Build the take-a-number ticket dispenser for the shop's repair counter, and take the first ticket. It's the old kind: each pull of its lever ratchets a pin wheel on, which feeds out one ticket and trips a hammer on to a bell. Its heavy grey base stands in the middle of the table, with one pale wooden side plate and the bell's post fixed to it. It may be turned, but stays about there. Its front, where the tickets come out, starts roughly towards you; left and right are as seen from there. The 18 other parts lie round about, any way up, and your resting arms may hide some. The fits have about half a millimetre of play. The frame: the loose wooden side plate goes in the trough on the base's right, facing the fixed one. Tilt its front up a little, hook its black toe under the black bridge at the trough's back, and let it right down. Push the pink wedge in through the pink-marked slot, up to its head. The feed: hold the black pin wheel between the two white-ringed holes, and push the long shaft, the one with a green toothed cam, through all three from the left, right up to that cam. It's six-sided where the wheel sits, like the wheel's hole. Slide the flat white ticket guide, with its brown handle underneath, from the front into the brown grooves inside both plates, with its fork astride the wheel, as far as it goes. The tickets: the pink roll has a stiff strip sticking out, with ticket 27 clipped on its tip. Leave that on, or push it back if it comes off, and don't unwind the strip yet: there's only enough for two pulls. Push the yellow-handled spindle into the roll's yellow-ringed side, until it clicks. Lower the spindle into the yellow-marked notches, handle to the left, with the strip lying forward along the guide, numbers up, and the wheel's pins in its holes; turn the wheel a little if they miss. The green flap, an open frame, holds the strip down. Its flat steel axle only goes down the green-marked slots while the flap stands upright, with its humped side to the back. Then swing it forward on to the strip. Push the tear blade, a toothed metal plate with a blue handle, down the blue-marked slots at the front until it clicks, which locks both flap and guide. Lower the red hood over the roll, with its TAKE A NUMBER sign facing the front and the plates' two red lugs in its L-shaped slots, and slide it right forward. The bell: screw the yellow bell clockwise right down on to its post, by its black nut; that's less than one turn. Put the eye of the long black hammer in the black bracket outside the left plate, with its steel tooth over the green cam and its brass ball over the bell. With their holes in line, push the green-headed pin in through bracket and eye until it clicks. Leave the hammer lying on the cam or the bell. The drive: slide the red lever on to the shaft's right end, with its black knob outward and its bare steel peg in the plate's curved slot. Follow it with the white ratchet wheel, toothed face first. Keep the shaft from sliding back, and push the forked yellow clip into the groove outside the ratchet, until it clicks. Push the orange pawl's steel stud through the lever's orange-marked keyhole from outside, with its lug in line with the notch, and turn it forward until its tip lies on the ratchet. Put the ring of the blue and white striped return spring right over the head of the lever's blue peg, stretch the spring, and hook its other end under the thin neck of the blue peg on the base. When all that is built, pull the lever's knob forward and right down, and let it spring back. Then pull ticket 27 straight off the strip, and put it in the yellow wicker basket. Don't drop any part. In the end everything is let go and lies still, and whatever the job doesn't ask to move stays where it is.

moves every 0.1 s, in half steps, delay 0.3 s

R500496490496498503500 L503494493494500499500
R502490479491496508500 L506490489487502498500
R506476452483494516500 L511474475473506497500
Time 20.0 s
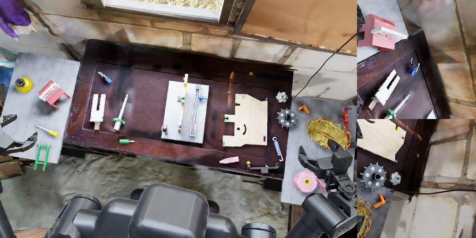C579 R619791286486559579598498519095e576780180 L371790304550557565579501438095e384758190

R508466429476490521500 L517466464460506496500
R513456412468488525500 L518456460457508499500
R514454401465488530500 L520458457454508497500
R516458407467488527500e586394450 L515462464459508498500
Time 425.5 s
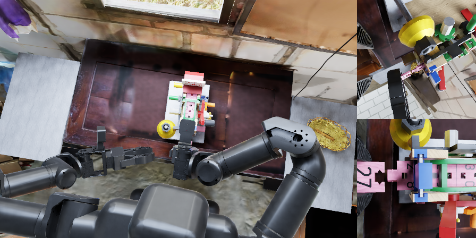C579 R508804279505597526599499487037e582710271 L479804276597522515526417451038e365731238

R523436501e539454474
R568468513502506502500
R608500517502510502500
R630518514500512500500
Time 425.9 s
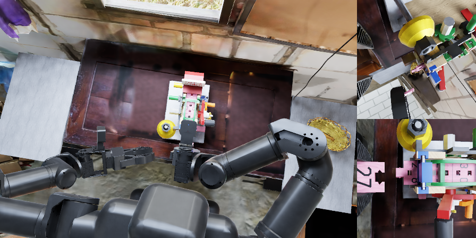C579 R510793277505597525599498488037e586705268 L479804276597522515526417451038e365731238

R629518512498510500500
R630518514498512500500
R631518520500512500500e582526373
R630518518500512500500e568536372
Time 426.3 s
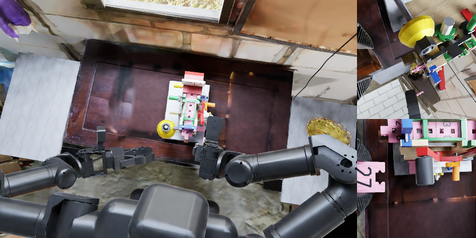C579 R530792280505596526598499483037e605701252 L479804276597522515526417451038e365731238

R630520518498514500500
R628518519500514500500
R631516520500512500500
R630518518500512502500
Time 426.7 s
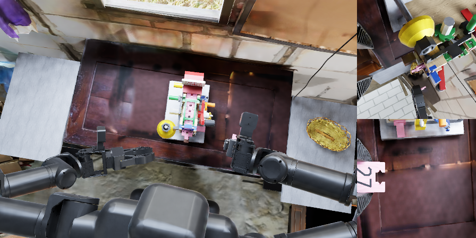C579 R556796283507597525597499476037e620705228 L479804276597522515526417451038e365731238

R633516520500514500500
R632518518500512500500
R631516520500512500500
R632516518500514500500
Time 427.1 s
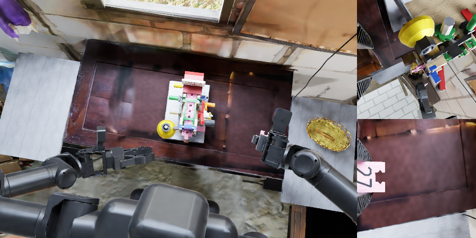C579 R582800286508597524595500469037e625710210 L479804276597522515526417451038e365731238

R633516520500512500500
R633516520500512500500
R633514520500512500500e499504515
R626514515500512500500e498506521
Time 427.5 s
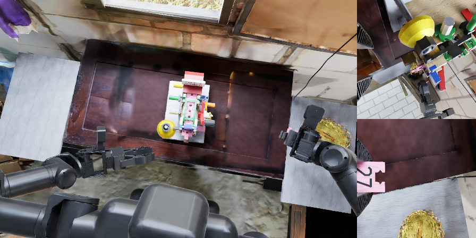C579 R611804290510597523593500462037e625712205 L479804276597522515526417451038e365731238

R617518511500512500500
R598514511500510500500
R586510509500508498500
R569510506498506498500
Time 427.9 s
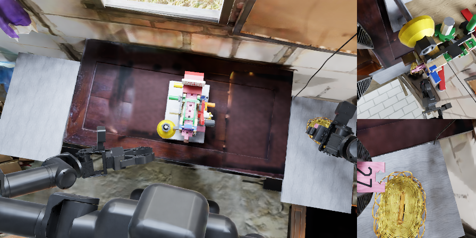C579 R633807294511597523590500456037e625713208 L479804276597522515526417451038e365731238

R556510503
R537508501498504500500
R524506497
R509504496
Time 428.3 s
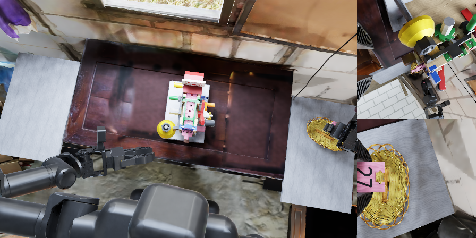C579 R648808296512597522588500453037e624712215 L479804276597522515526417451038e365731238

R504502497
hold
hold
hold
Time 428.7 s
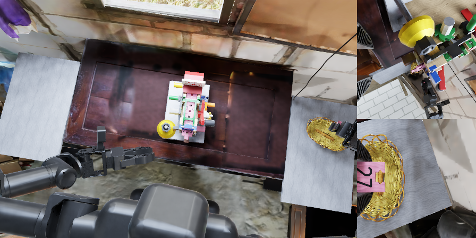C579 R653809297513597522587499451037e624712218 L479804276597522515526417451038e365731238

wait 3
R500530498
R501560496
R500554492
R502554491
R502558498
R500554492
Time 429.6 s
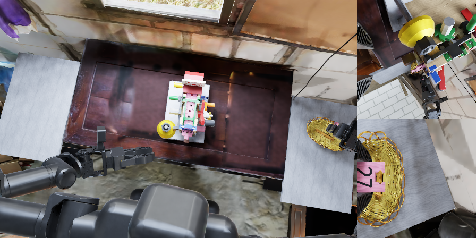C579 R652816296512597522587500451037e623713219 L479804276597522515526417451038e365731238

R503544493
R504538497
R501534496
R502528498
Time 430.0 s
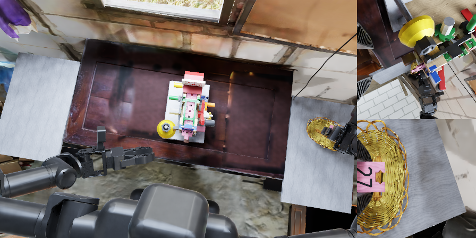C579 R652826296512597522587500451037e622716222 L479804276597522515526417451038e365731238

R500522500e498518502
R502520498e498516500
R500512500
R500508502
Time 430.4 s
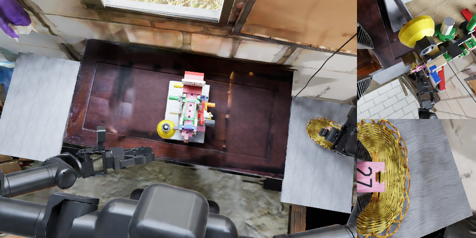C579 R653833295513597521588499452037e622719225 L479804276597522515526417451038e365731238

R500508502
R500510502
R500510500
R500510500
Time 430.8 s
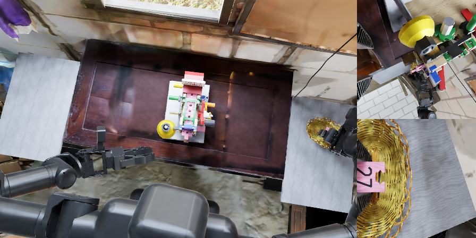C579 R653835295513597521587500451037e621721225 L479804276597522515526417451038e365731238

R502510500
R500506502
hold
hold
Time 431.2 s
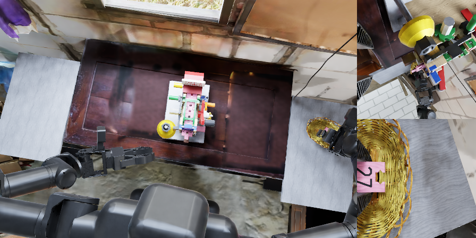C579 R653837295513597521587500451037e621722226 L479804276597522515526417451038e365731238

hold
hold
R500500500502500500514
R500500500502500500512
R502500498500500500509
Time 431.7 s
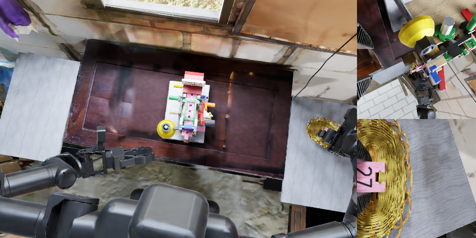C579 R653838295512597521587500451037e621722227 L479804276597522515526417451038e365731238

hold
hold
hold
hold
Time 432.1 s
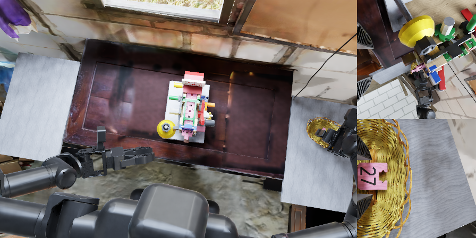C579 R653838295513597522587500451048e621722226 L479804276597522515526417451038e365731238

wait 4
R500488500
R500476500
R500466502
R499462504
R499444504
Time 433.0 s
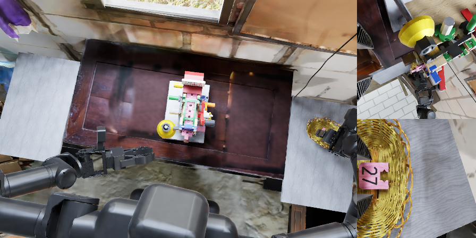C579 R653836295512597522587500451048e621721226 L479804276597522515526417451038e365731238

R498428502
R491416498
R482414491
R472406485
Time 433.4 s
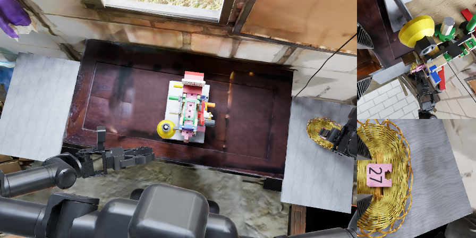C579 R653828294513597521587499451048e623718221 L479804276597522515526417451038e365731238

R468400482
R478438494
R491476506
R498498502
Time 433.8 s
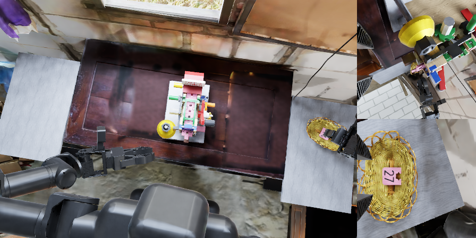C579 R649811290513597520587499451048e625714211 L479804276597522515526417451038e365731238

hold
hold
hold
hold
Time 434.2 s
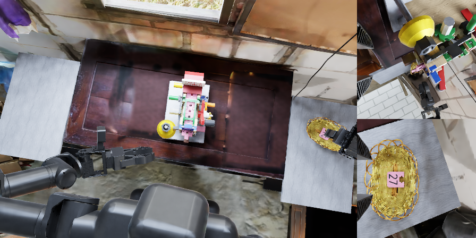C579 R647805290513597522587500451048e625713207 L479804276597522515526417451038e365731238

hold
hold
hold
hold
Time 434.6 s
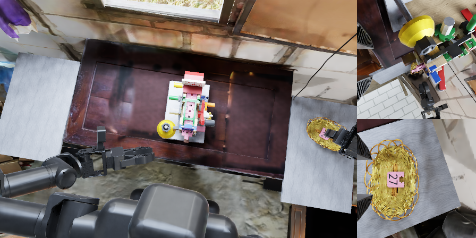C579 R647805290513597522587500451048e625713207 L479804276597522515526417451038e365731238

hold
hold
hold
hold
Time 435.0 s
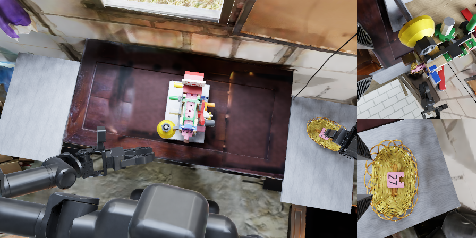C579 R647805290513597522587500451048e625713207 L479804276597522515526417451038e365731238

done
